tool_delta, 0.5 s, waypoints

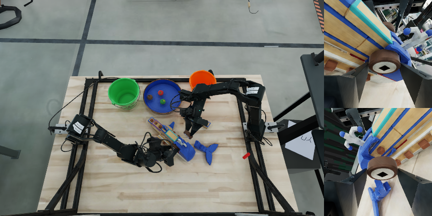R 126 933 305, -32 44 -84, -33 78 53, 51. L 42 940 223, 85 36 38, 52 -70 -49, 51. Camera 1021, -1 90 43, 100 2 0

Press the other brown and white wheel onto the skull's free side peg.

R513497511508508477485 L500500500500500500484
